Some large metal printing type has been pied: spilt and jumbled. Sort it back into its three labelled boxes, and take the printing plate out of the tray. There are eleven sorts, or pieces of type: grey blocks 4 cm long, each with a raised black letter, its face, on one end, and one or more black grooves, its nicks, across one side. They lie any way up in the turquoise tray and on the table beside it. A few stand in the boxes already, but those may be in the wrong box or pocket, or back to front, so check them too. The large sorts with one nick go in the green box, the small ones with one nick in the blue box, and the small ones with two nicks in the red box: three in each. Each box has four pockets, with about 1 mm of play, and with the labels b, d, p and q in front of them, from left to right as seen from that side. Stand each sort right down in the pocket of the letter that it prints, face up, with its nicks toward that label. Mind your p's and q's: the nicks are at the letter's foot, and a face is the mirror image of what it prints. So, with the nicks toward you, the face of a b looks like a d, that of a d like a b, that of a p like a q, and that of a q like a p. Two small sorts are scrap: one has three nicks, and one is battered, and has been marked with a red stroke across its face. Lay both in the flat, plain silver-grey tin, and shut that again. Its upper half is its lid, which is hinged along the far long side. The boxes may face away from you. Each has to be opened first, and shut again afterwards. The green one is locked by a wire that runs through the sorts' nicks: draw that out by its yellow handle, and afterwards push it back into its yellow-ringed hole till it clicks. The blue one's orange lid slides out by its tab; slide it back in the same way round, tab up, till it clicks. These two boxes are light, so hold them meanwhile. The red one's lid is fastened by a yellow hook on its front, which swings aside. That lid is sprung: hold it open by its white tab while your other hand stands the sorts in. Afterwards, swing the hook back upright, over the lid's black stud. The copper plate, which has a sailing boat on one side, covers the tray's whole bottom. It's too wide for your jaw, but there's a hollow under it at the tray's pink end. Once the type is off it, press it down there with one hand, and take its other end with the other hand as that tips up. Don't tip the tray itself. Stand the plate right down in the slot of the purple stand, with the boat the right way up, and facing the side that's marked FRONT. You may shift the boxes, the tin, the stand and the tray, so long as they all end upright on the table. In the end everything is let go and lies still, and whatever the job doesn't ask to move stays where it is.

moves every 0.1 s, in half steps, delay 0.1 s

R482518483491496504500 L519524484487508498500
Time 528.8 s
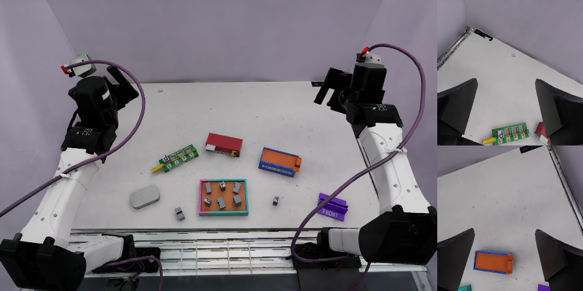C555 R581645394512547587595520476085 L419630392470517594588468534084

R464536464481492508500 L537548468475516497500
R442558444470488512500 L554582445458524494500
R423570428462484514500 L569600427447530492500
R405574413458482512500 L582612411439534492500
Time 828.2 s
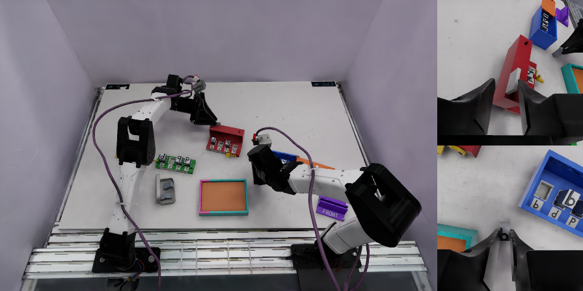C555 R529711365487574566598501519015 L492697416598518489498458409035

R502500502500500498486
R502500502500500498486
R507504497497500496490
R511508492493500495490
R514488489493502493490
R516466487493502493490
R518436486490504492490
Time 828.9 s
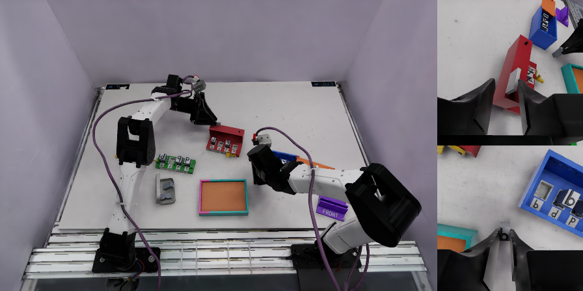C555 R529711364488575565598500519015 L492697416598518489498458409035

R517404491493508495490
R487374519500516502490
R467364539503526506490
R442392568501538506490
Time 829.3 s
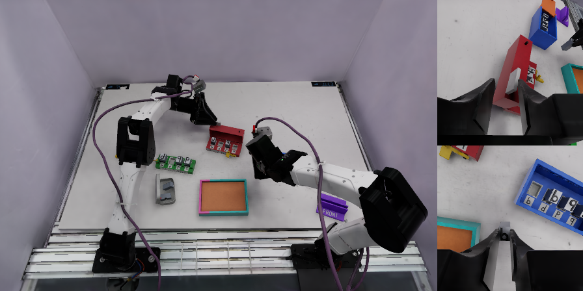C555 R528698365491577564599498516015 L492697416598518489498458409035

R425428588496546503490
R415484596494552499490
R411514595495554497490
R403536588502550500490
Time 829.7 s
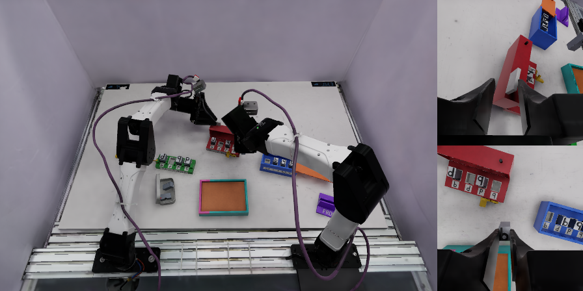C555 R513688381501576565600500498015 L492697416598518489498458409035

R395542588507546503490
R426546582509538502490
R458546579509532502490
R496532554506524501490
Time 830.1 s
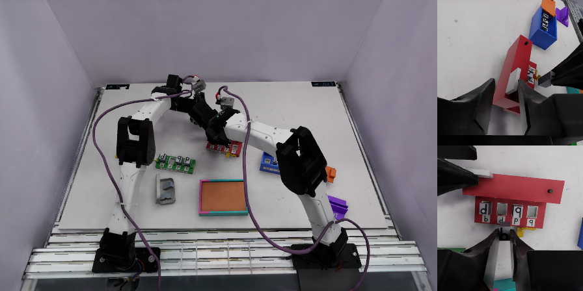C555 R496699396513576564598500481015 L492697416598518489498458409035

R512514538504516499490
R517494523504512501490
R516480521507510503490
R516476519507510503490
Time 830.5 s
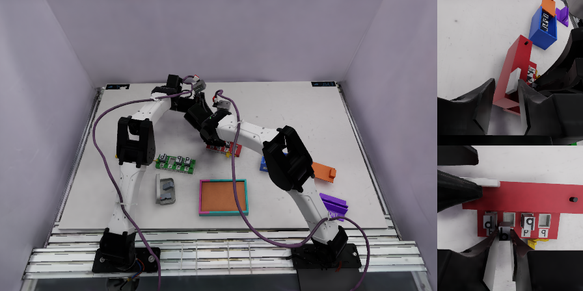C555 R494706399516576563597499477015 L492697416598518489498458409035

R514476518507508503490
R513476516507508503490
R513476516507508503490
R511478516504508501490
R509478513504506501490
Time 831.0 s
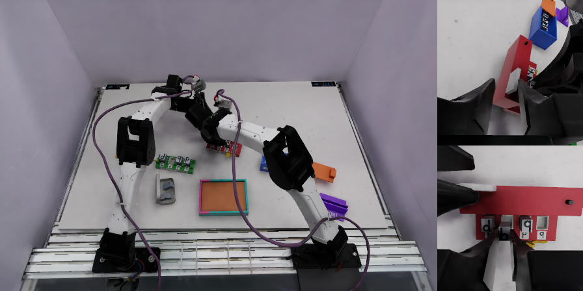C555 R495705400518575563597499475015 L492697416598518489498458409035

R503482507
R504496497
R502502491
R501502494
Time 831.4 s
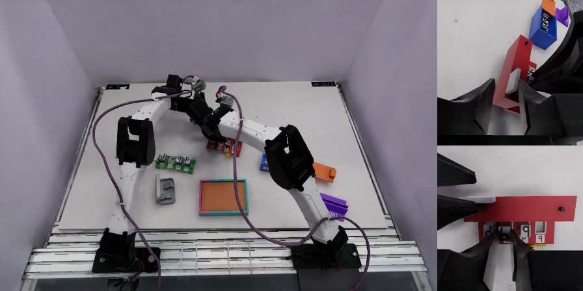C555 R496703402518574565596501472015 L492697416598518489498458409035

R501502494
R499500494
R497500496
hold
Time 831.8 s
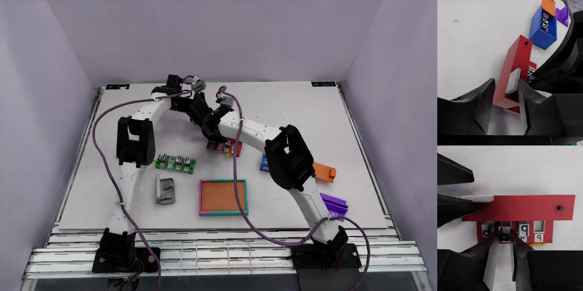C555 R496703402519574564596500472015 L492697416598518489498458409035

hold
R498506498500498500490
R497510496502496500490
R495516495
R497516496
R494504501504496501490
R491496504507496503490
R490494502505496503490
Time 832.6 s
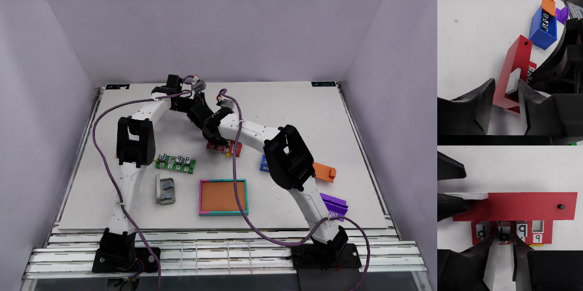C555 R497706401520575564596498472015 L492697416598518489498458409035

R492492502505496503490
R492492500
R492492500
R492492500
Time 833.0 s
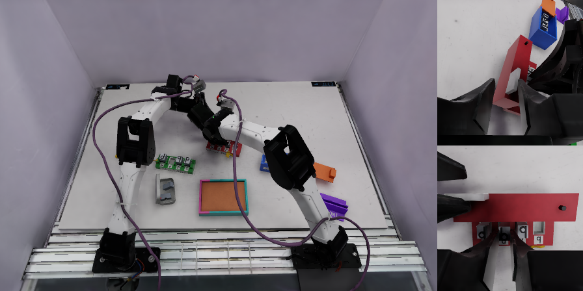C555 R497706401519574565596499472015 L492697416598518489498458409035

R494494499
R495494497
R495494497
R496496499
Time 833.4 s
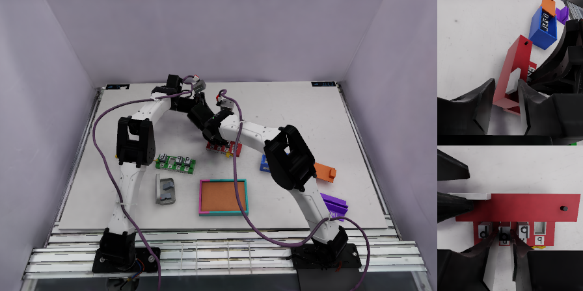C555 R496706401518573565596500474015 L492697416598518489498458409035

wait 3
R500502500
R500504502
R500508500
R502510498
R502514498
R503518495
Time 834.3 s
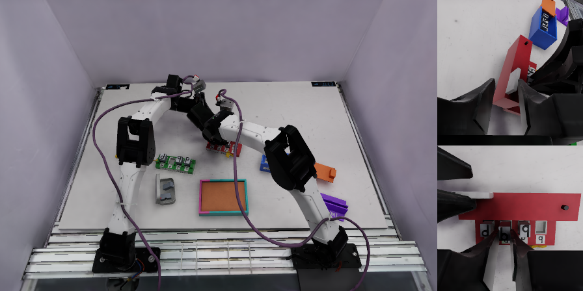C555 R496705401517573566597500474015 L492697416598518489498458409035

R503518493
R503516495
R503518495
R504516497
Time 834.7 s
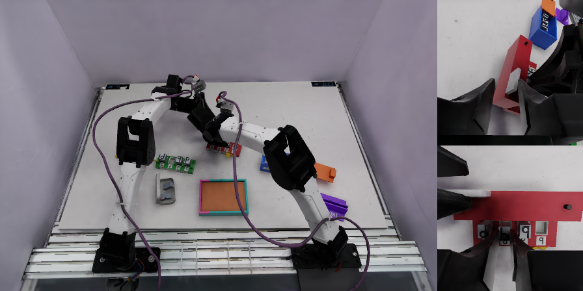C555 R496707401517573566597501474015 L492697416598518489498458409035

R502516500
R503514504
R503514504
R503514504
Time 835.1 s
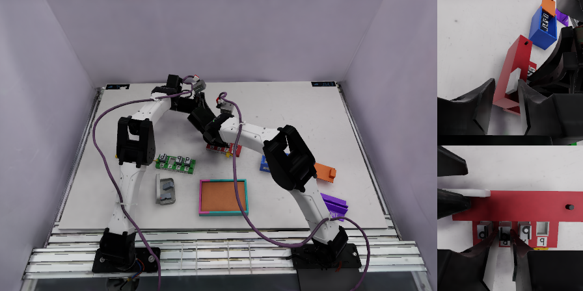C555 R496708401517573566597501474015 L492697416598518489498458409035

R503514504
R503514504
R503514504
R503514504
R503514504
R503514504
R502512502
R500512502
R498512500
R498512500
R498512500
R498510500
R498506500
hold
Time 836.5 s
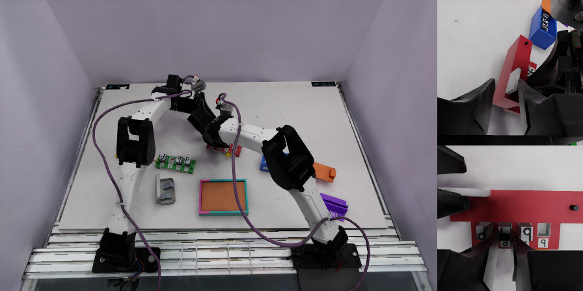C555 R496709401517573566597500474015 L492697416598518489498458409035

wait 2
R500500500500502500514
R500500500500502500509
R500500500500502500508
hold
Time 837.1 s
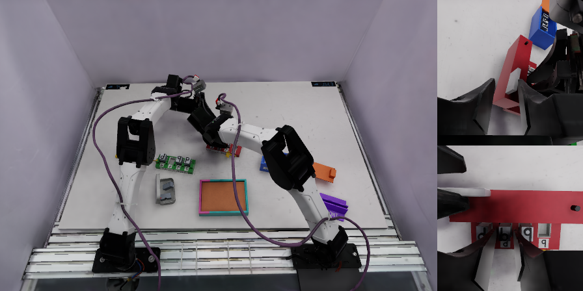C555 R496710401517573566597500474024 L492697416598518489498458409035

R500494500
R500494500
R502494500
R506498497
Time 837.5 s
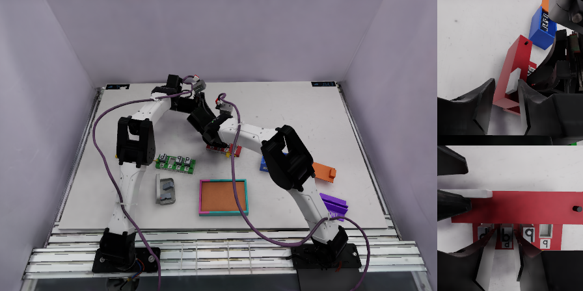C555 R495710401517573566597501474024 L492697416598518489498458409035

R507500497
R505490493
R504480491
R504480489
R502476491
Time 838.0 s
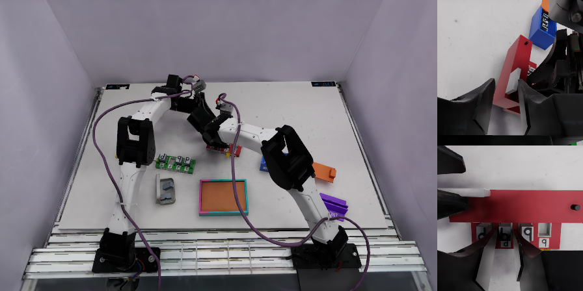C555 R496710401518574565596500473024 L492697416598518489498458409035

R500472492
R497464493
R496458491
R496454491504500499500
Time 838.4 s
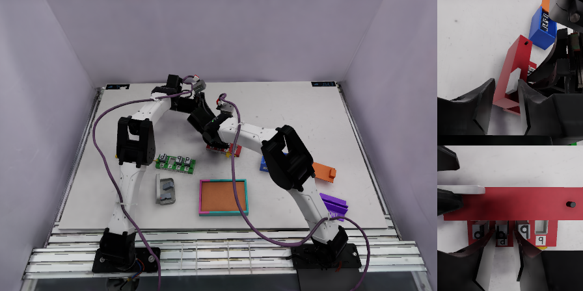C555 R497710400519575564596499473024 L492697416598518489498458409035

R493450475502494500500
R488444460500490500500
R520424437496484499500
R555402418490478500500
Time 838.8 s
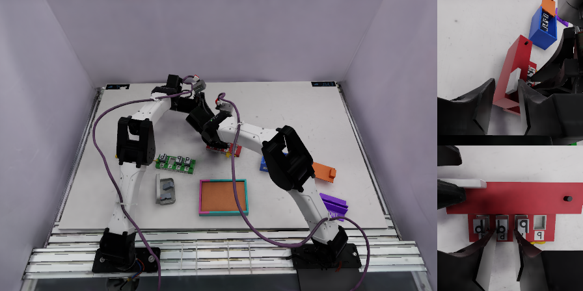C555 R496708398519575563596497474024 L492697416598518489498458409035

R592392388483470497500 L500500512506498499500
R606386375479464496500 L503498524514496499500
R613396370478460494500 L508492519523492502500
R619410371476460492500 L512488508532490506500
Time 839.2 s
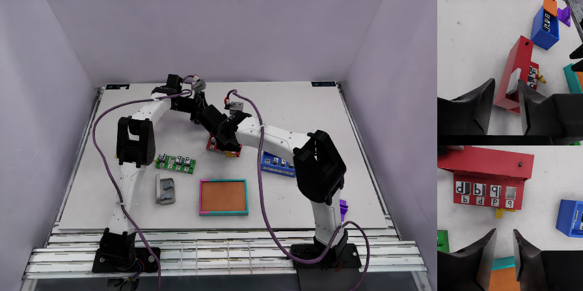C555 R507692383511579561599497485024 L493697417598517490498461408035

R616428384476466492500 L501480504541482510500
R608436395478470494500 L489468516554472514500
R580456421485476495500 L489470516560470517500
R561476439487480494500 L489470516565466518500
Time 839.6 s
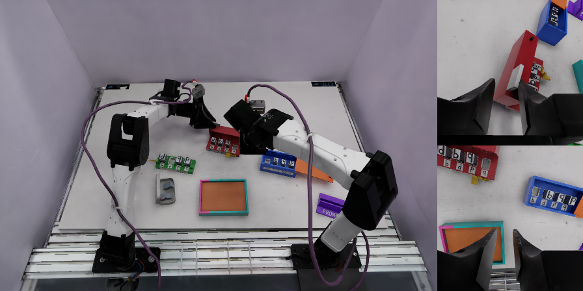C555 R522676368503582557600498499024 L491698413598522498505472404035

R539498460488484492500 L491470518567466521500
R525510473490488492500 L491470516568466523500
R517516480491492494500 L491472516567466528500
R515514485493494495500 L491472514569466529500
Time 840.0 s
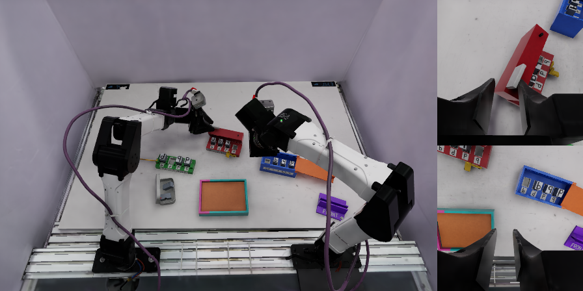C555 R526673364501584555600497504024 L489697410594530516518496402035

R511512486495494497500 L488472513568468534500
R512512487495496497500 L486474511566468536500
R510508490 L486472511565470540500
R507500495 L483472509563470543500
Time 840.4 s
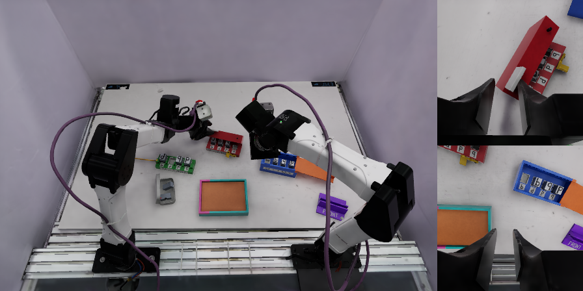C555 R527675362502585552600495506024 L489697406586538534527523406035

R504496497 L483476507560470545500
L481478506558470548500
L479478506555472550500
L479478506553472551500
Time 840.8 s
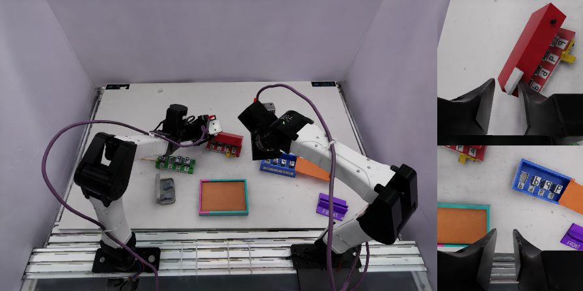C555 R528674361501585552600495506024 L489697402574546549526548416035

L479480506549474554500
L478482502548474556500
L478486504542476557500
L478488504538476560500
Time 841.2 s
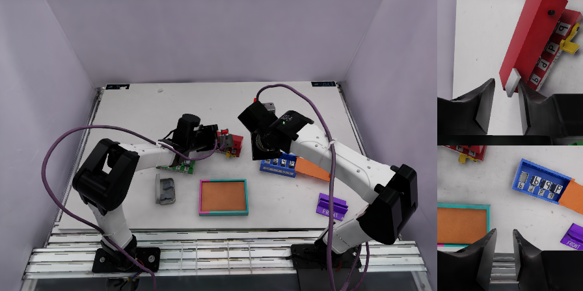C555 R528674361501585552600495506024 L489698399558553562516567428035

L480486502534478559500
L484486499532480557500
L489496496526482550500
L493506493523486542500
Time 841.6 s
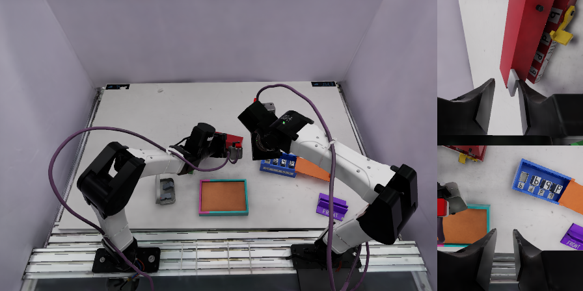C555 R528674361501585552600495506024 L490699395542558570499577437035

L494514499518486529500
L493522503514488520500
L486534503511488512500
L484540501508490509500
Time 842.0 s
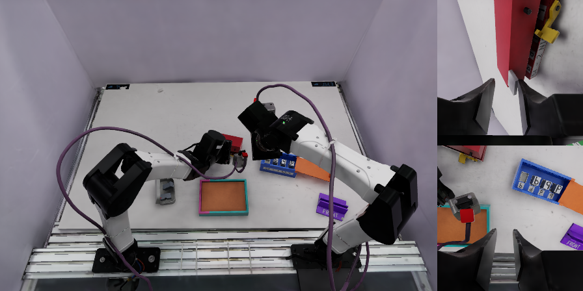C555 R528674361501585552600495506024 L490702393533559574490580441035

L480528492509490506500
L478512482509490504500
L479500478511492504500
L482492473509492502500
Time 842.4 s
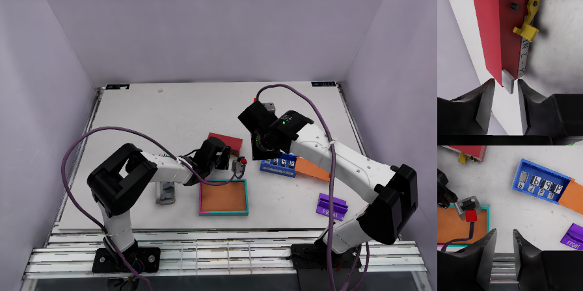C555 R528674361501585552600495506024 L489707390530561573487579440035

L487480484510492500500
L491472498512492498500
L491474506511490496500
L489482506510490498500
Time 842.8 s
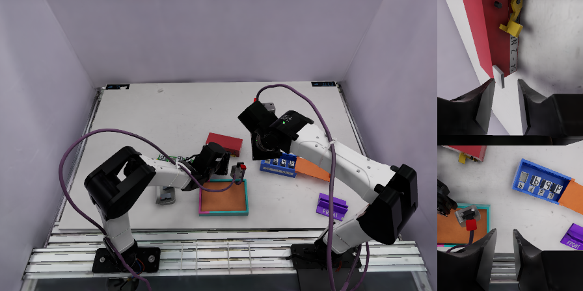C555 R528674361501585552600495506024 L488708386530561573486579440035

L489486506508490498500
L489484506508490498500
L491486506508492498500
L494488503506494497500
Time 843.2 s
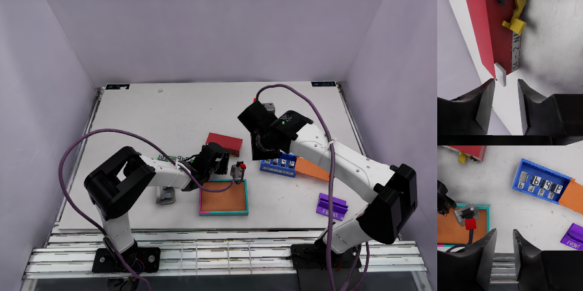C555 R528675362501585552600495506024 L487707387528560575487580442035

L498492502
hold
hold
hold
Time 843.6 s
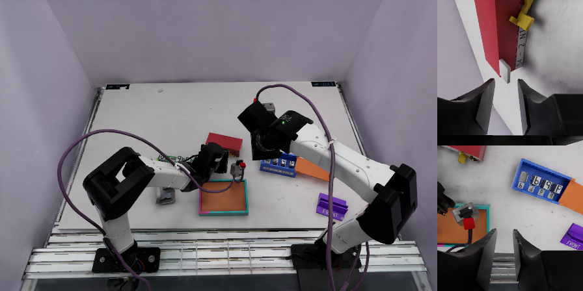C555 R528675362501585552600495506024 L487705387527557577489582443035

hold
R495484507502502502500 L493496485494498501500
R491468514505504503500 L484490471488496502500
R470478526507510507495 L447474470481482496500
R450486538512514510495 L411466473476470490500
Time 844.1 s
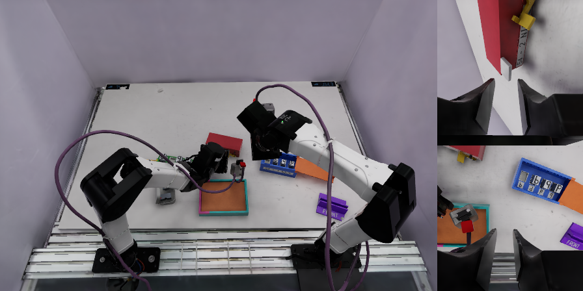C555 R528675362502586552600495506023 L486703386527558577491581442035

R434522558512522510488 L372464482470452481500
R418552573514528509491 L345472490464442474500
R401568589514532511489 L329488489457434470500
R394572594519534513495 L328496485455432466500
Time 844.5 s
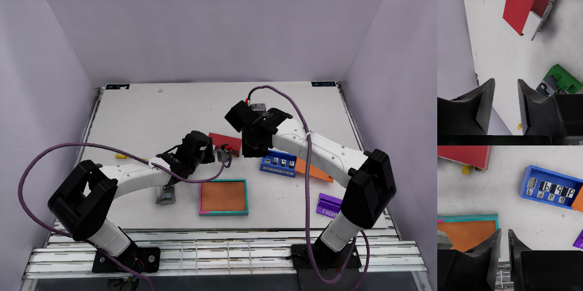C555 R521683368507586550600494496010 L469692385517560578515577438035

R387566598521532514492 L337488491460432463500
R385562598523532514500 L347472501470434459500
R390554593521528514500 L373470508481444463500
R398548585521524514500 L396476512488454468500
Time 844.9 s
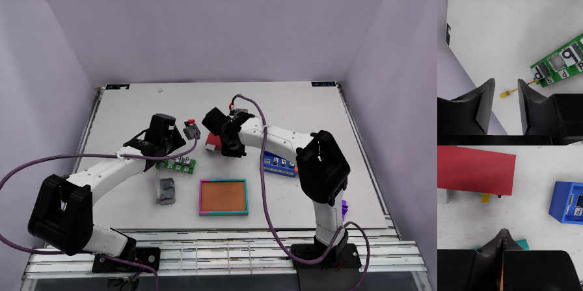C555 R507700380514585550598494482000 L441687387499568574551563442035

R432534556516516511500 L443510501488474480500
R460520534514510508500 L476536492485488487500
R479496518511506506500 L500538490486498492500
R483482516513502506500 L504536491487502494500
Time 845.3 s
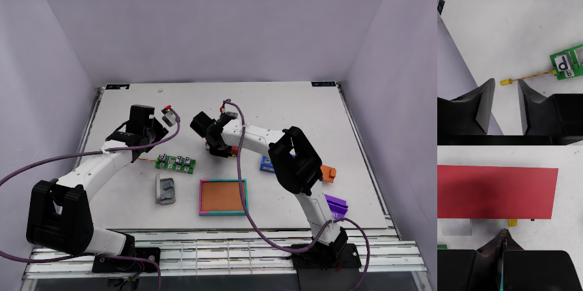C555 R499710386516584551597497474000 L430685388493569572567557452035

R484482513511502504500 L504536491487504496500
R486482511511500502500 L502534491487504498500
R489482508509500502500 L502532491487504498500
R489484508509500502500 L503530493488504500500
